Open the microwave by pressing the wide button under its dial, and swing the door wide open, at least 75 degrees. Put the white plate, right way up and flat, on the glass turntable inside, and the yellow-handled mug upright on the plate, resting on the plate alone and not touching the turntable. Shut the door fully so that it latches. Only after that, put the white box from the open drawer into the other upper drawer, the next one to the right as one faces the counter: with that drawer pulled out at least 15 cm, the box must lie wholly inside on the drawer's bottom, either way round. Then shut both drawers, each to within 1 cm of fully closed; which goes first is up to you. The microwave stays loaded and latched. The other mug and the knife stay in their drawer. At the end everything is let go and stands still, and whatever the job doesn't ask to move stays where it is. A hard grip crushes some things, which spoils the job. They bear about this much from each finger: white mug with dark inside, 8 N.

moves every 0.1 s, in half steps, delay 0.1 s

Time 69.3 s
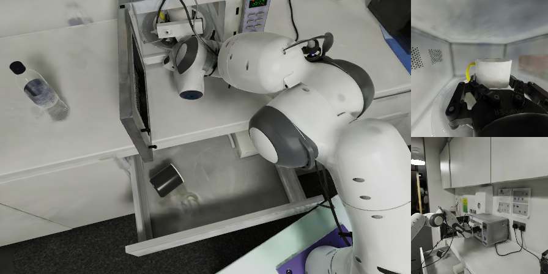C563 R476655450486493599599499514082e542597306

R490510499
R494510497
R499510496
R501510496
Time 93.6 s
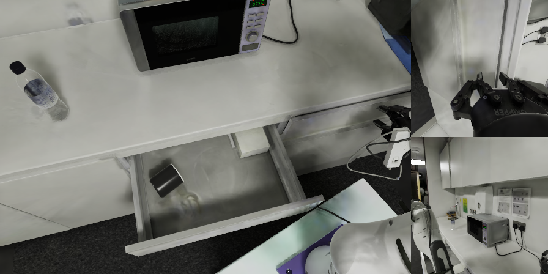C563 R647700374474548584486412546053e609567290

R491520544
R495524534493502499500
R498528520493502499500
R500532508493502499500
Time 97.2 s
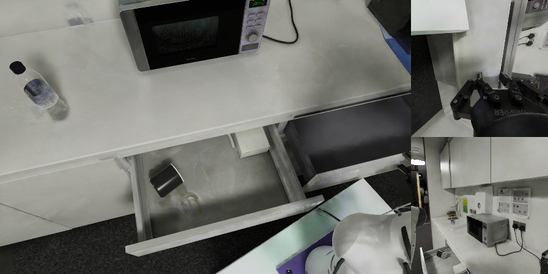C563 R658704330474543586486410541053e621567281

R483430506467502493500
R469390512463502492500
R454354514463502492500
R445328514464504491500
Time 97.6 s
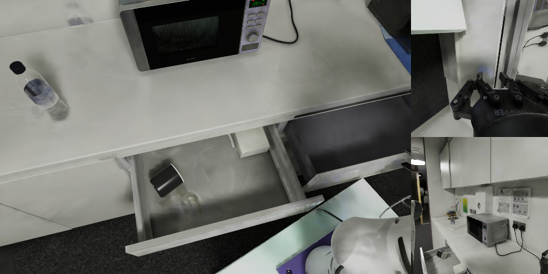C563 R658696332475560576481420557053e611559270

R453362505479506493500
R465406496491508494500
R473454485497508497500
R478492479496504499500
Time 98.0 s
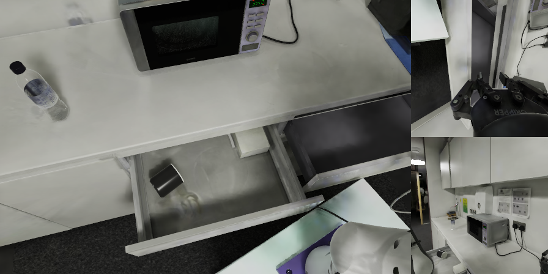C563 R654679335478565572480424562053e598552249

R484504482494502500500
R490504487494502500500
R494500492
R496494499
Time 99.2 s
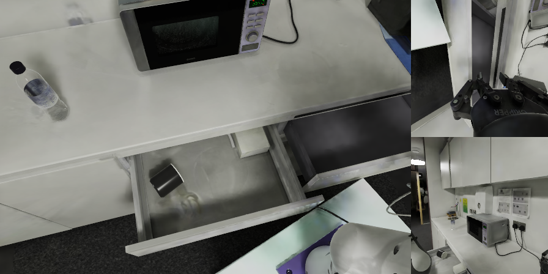C563 R652679333479567571481426564053e596552243

R496504501e501500504
R483506506496494501500e502500507
R465510513492486503500e503500508
R441514521486478503500e502500513
R420518528482472505500e502500516
R402520530476466505500e500500517
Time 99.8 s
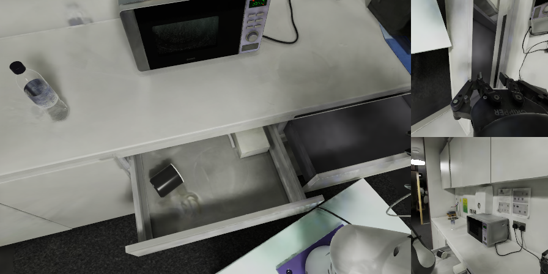C563 R645680335472570565476429566053e596551244

R385524530470460502500e499500521
R372526526465454499500e498500523
R362528522462450494500e496500524
R359528517459448488500e493500524
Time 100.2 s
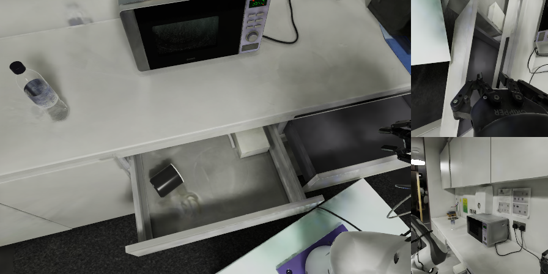C563 R623685339457581540457442569053e596551247

R357528510459448482500e492500526
R360526504460446475500e489500526
R364524497463446470500e486500526
R368522492467446462500e485500524
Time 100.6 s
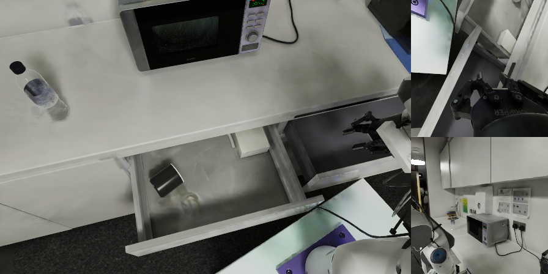C563 R604689339459590513434461564053e595551249

R373518491472446459500e483500523
R377514489479446455500e482500522
R380512489486446454500e481500520
R384508491494448452500e479500519
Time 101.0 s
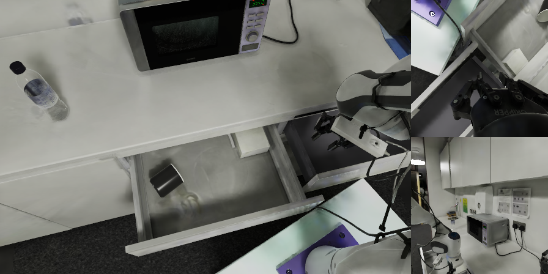C563 R584691337480598491411486544053e593551252

R387504491502448452500e479500516
R388500492509450453500e478500515
R390498493513452457500e478500512
R391494492519454463500e478500509
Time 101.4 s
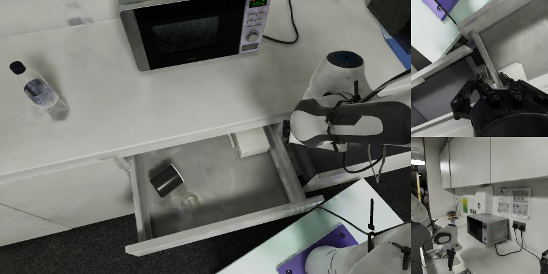C563 R566692336508600494402509517053e590551254

R395492490522456469500e479500507
R401492490524460473500e479500505
R408490489525462477500e482500505
R415490487524466481500e483500503
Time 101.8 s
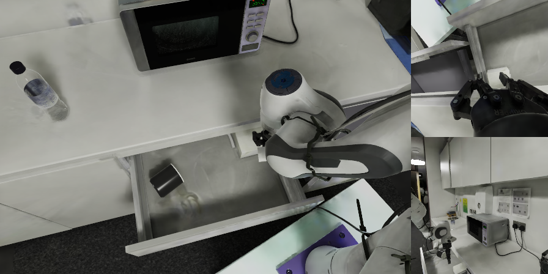C563 R549690334521597511402522497053e588551254

R426490487520472486500e484500502
R439492488517476488500e484500502
R455494492514482491500e487500502
R473496496510488493500e490500502
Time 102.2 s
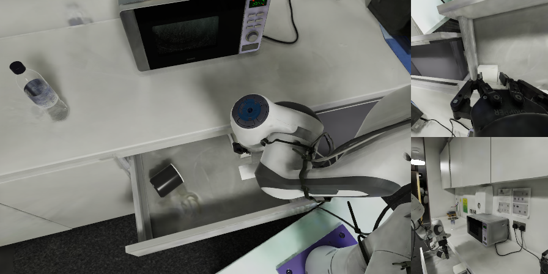C563 R537689332524594524405528485053e587551254

R490498499506494494500e492500503
hold
R506500503
R507500504
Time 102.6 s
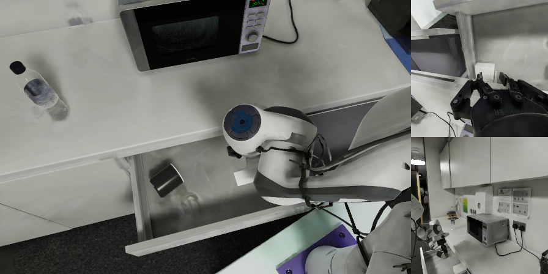C563 R535688331523593527406529483053e587551254

R507500504
R506500503
R506500503
R507502504
R509502503
R507502504
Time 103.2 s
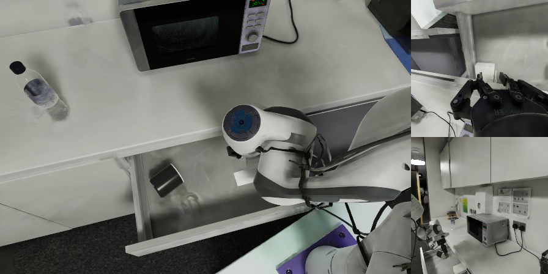C563 R535688331524593527406529483053e586551254

R504502501
hold
hold
hold
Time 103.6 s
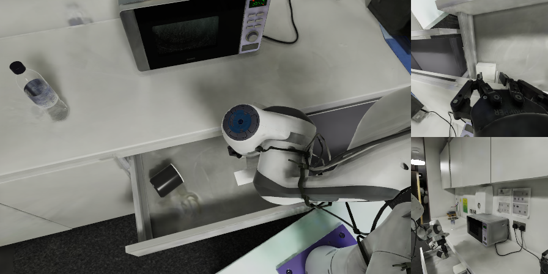C563 R536688332525593527406530484053e586551254

hold
hold
hold
hold
R497524517506500503535
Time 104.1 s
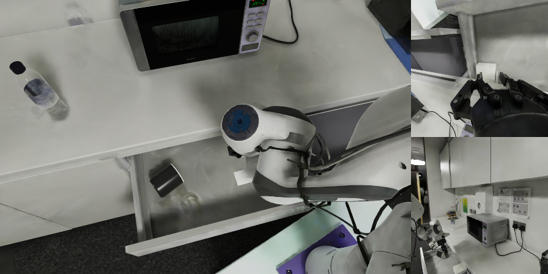C563 R536689332525593527406530484053e585551255

R495548537511500505535
R492556540513500507532
R489574545513500510524
R485582553514500511515
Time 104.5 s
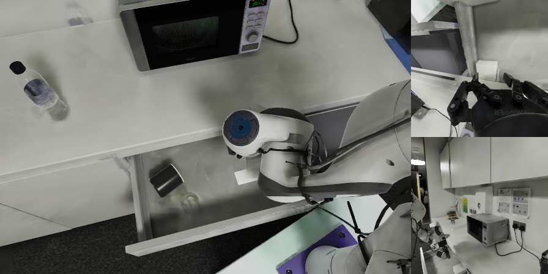C563 R537694337525591533406531485081e580552259

R485572547514500511506
R485578550514502511500
R483582553516502512500
R484572546513500513500
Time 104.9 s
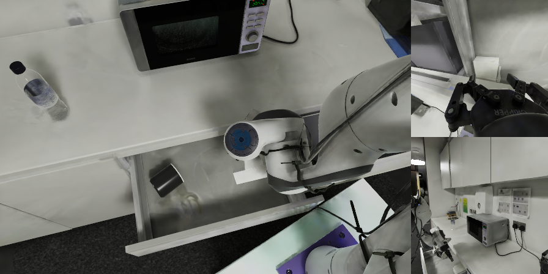C563 R536703344522588543405530487088e570555268

R482578547513500513500
R482580550513500513500
R481578548513500513500
R482576544512502511500
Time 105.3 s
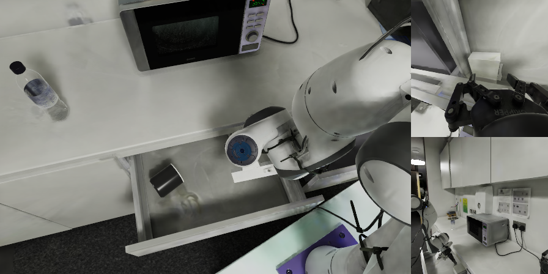C563 R534712352518584552404527489088e560561277

R484572534507502510500
R483566526506500508500
R483556512502500507500
R487550502
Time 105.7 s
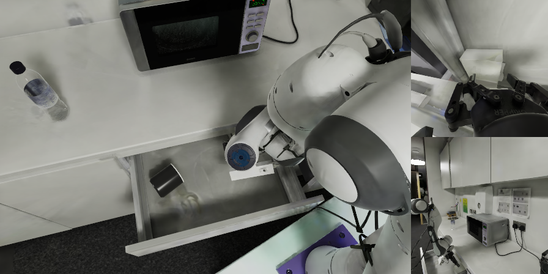C563 R533721358516581557404525491088e551568284

R491544494
R497540492
R501536484493500502500
R504536479490502502500
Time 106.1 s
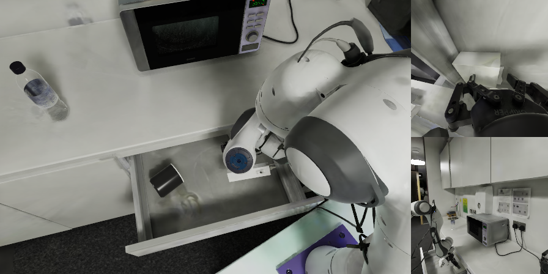C563 R532725358515581557404525491088e548571286

R508534463484502499500
R512536447477502498500
R516536435473502496500
R517536425469502498500
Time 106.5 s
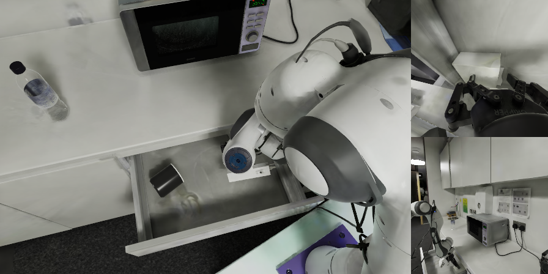C563 R532725358517581556404526490088e548572286

R520536419470502499500
R520534422472504500500
R520532419473504502500
R520532419473504502500
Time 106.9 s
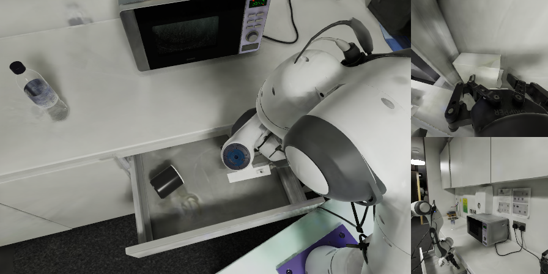C563 R532726356518584552405528488088e548572286

R521532415473504502500
R523532411473506502500
R522532408472506500500
R523532411473506502500
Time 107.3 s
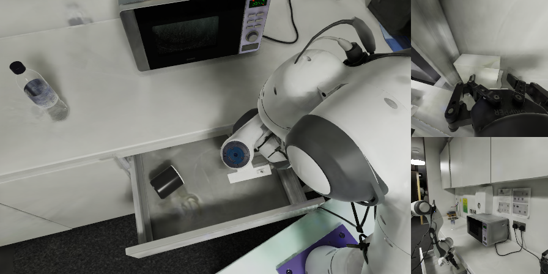C563 R533726354519585549405528487088e549571286

R523532416475506503500
R520532422479506505500
R520532425479506505500
R520530428480506503500
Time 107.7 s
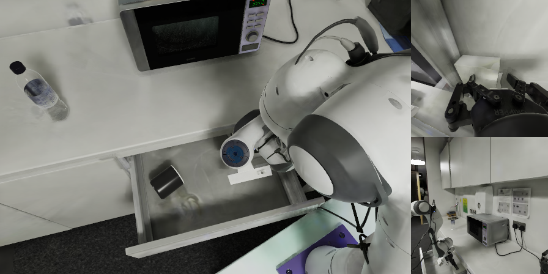C563 R533726353519586547405529486088e549571286

R519530429482506505500
R519530429482506505500
R519530429482506505500
R517530430482506505500
R524530409473506502500
R529532389465506499500
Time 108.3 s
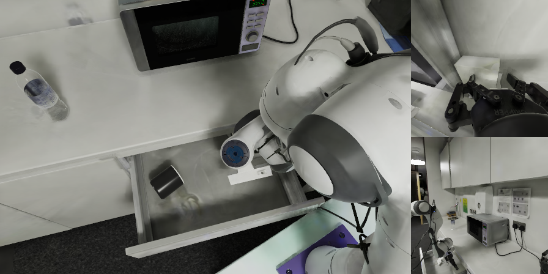C563 R533726352520587546405529486088e549570286

R535532369458506498500
R539534356453506499500
R541536348453506499500
R536536365462506502500
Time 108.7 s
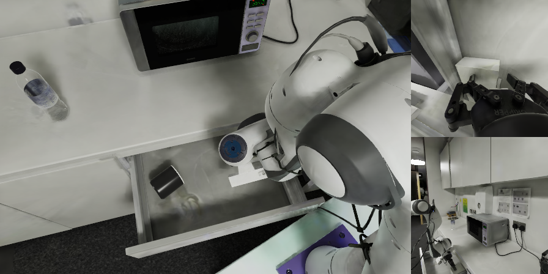C563 R535726345523591535406531483088e552568285

R536536365462506502500
R537536358460508501500
R541534348458508498500
R539534362463508498500
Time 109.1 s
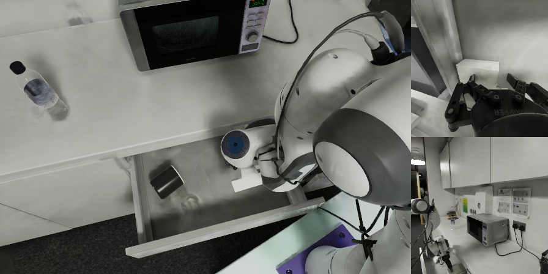C563 R537727336524594524407529479088e556566284

R541534359465506496500
R543532358465506496500
R546528355466508495500
R547524354466508495500
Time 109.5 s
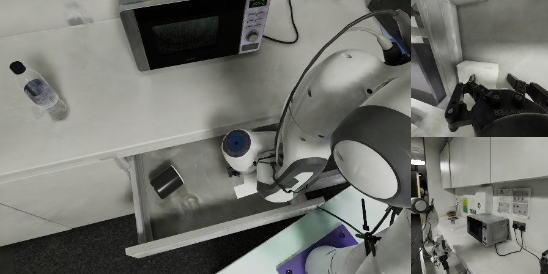C563 R539727326526596513407529476088e559564282

R546518358469508495500
R544512365472506495500
R541496389477506498500
R535482412483506497500
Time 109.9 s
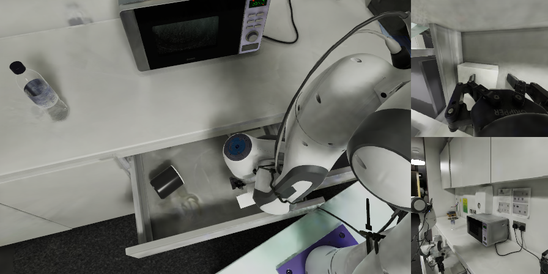C563 R542727314528596503408528474088e562562280

R526476459493504502500
R517472503503504503500
R509478537508502500500
R502480555513502496500
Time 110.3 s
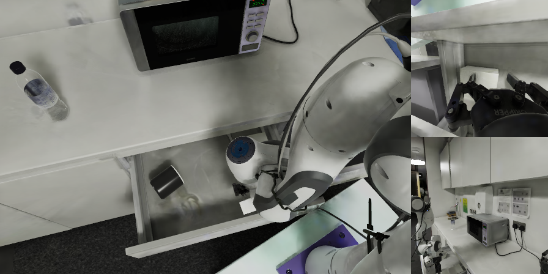C563 R543725312529596501407528475088e564560278

R500484561513500493500
R501490545510502493500
R499496538508502491500
R501502531505502489500
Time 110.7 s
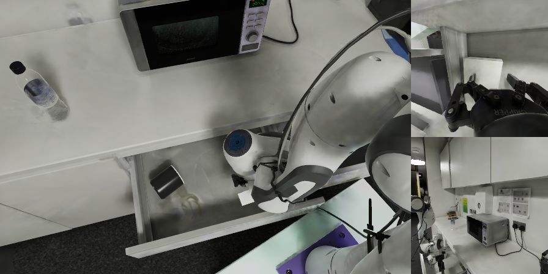C563 R543723319531595506408532476088e564560278

R500504528505502489500
R499504527505502489500
R499506524505502489500
R500504523504502490500
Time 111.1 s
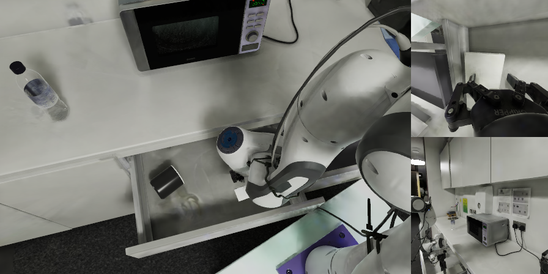C563 R543723323536593507410537476088e562561280

R500504523506502491500
R500504523506502491500
R502504516504502493500
R502504510504502496500
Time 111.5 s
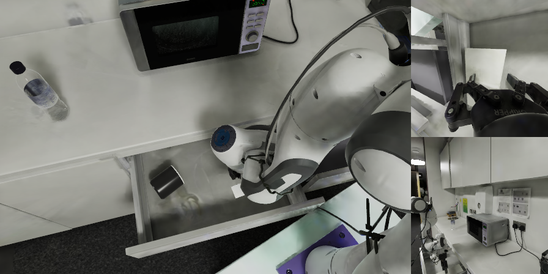C563 R542723326540591509412541477088e560563281

R503502506
R503502503
R504500501
R504500501
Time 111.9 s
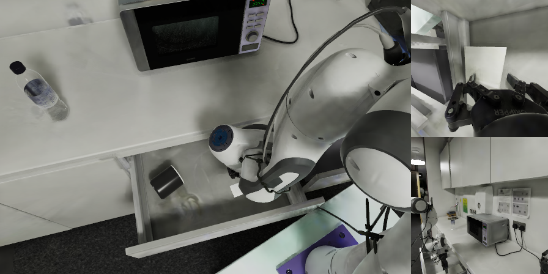C563 R542723326540591509412541477088e559563281

hold
hold
hold
hold
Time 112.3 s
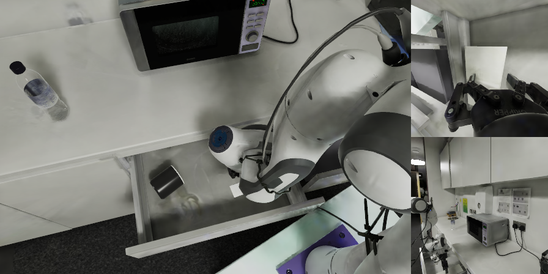C563 R543723327541591510412542478088e559563281

hold
hold
R494504489497500514500
R487508482496500527500
R487516479495500528500
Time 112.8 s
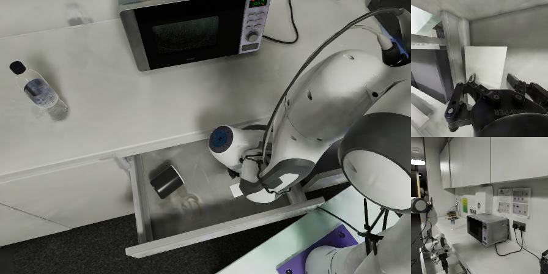C563 R542724326538592510411539478088e559563281

R494520480496500524500
R498522487497498517500
R497526492497498511500
R496532493497500509500
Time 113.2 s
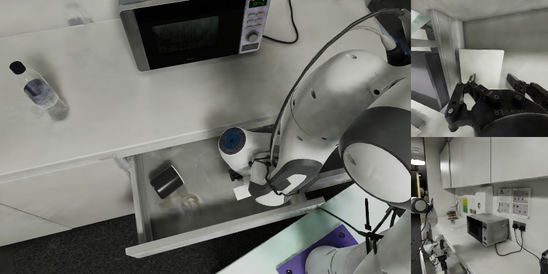C563 R541727324531595509408532478088e560564282

R496540490496500507500
R501538473494500506500
R508536455492502506500
R513534438487502504500
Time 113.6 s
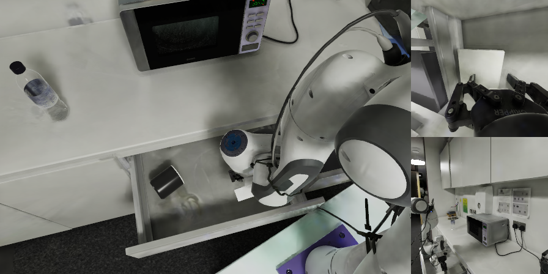C563 R541728324530595510408532477088e559564283

R518532418486502503500
R524532401483504503500
R529532384480504503500
R526532392482504502500
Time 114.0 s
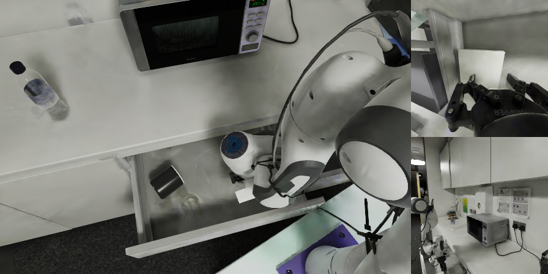C563 R542727322531595509408532476088e560564282

R522534402483506503500
R518516415483506503500
R516498423485506505500
R510484443487506504500
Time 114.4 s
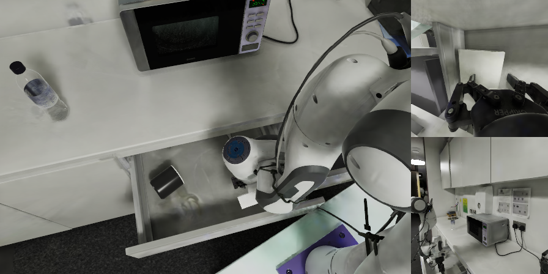C563 R543727317531595507408532475088e561562280

R508472466490504504500
R504472501496502501500
R500474528501502499500
R497478544
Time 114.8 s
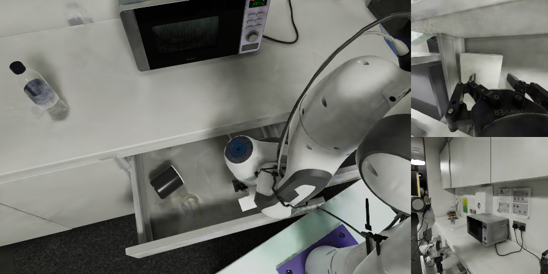C563 R544725315531595505408531477088e562561279

R494482538503500500500
R495488537503498494500
R498492534503498491500
R496496533501498490500
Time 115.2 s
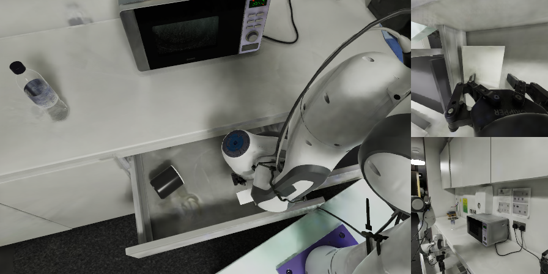C563 R544723321533594507408534478088e562561279

R493500530501498490500
R493504527501498490500
R493504524501498490500
R493504524501498490500
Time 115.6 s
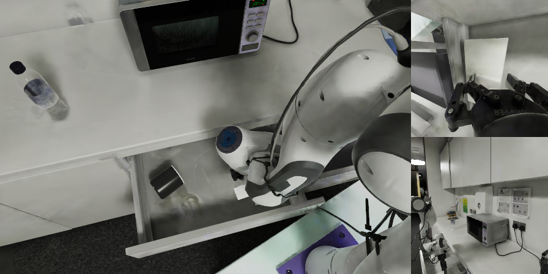C563 R543723324538592508410538478088e561562280

R493504524503498491500
R495504517503500494500
R495504511
R497502506
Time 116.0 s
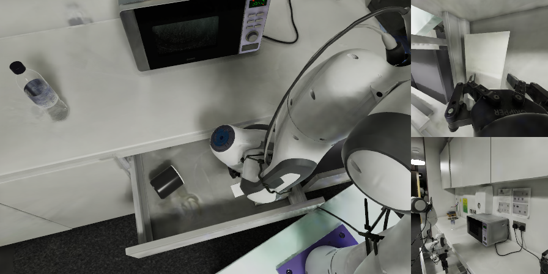C563 R543723327540591509412541478088e559563281

R497502506
R499500504
R499500504
R499500504
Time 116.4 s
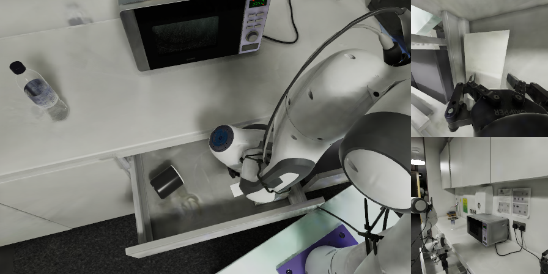C563 R543723327541591509412542479088e559563281

hold
hold
hold
hold
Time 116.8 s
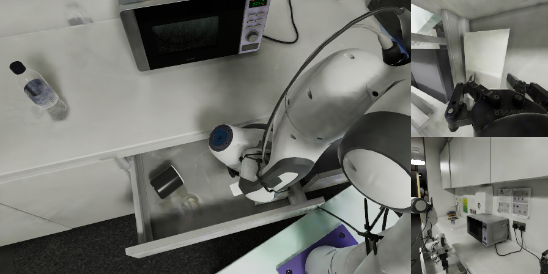C563 R543723327541591510412542479088e559563281

hold
R510500501
R518500504
R527502504
R531502502
R533502501
R532502498
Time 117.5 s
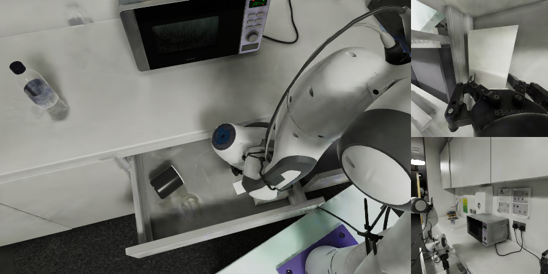C563 R546723329543590510413544479088e559563282

R532504498
R535504498
R540504499
R545504499
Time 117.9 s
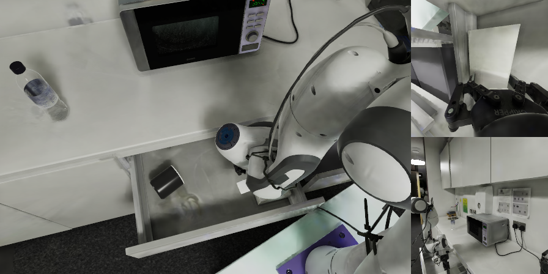C563 R548724330542590511413543478088e560563282

R544502498
R544500498
R541488495496504504500
R538476495494504506500
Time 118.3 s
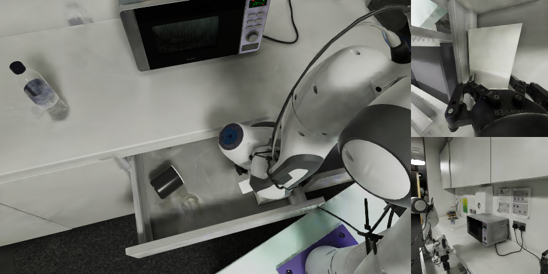C563 R549724330541591511412542477088e561563282

R538464495494504509500
R535452495493502513500
R538440495493502516500
R540432496492502520500
